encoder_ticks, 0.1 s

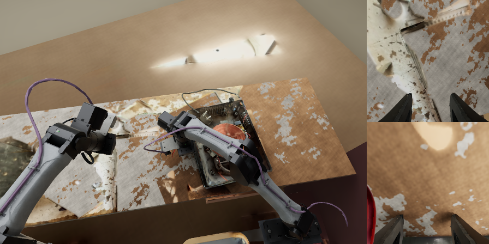R joints 44 153 139 -79 3 -51, 363 -61 17, 1 -7 -100, 100 9 1, 44. L joints -30 99 95 -66 -4 -9, 345 212 216, 33 -12 -94, -35 -94 0, 35. Camera 5 -1 951, 46 -7 -88, -14 -99 0
2551,3787,3631,1152,2087,1472,44,1705,3174,3134,1296,2007,1942,35

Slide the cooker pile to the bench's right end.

2551,3787,3631,1151,2087,1471,44,1708,3177,3135,1294,2012,1942,36
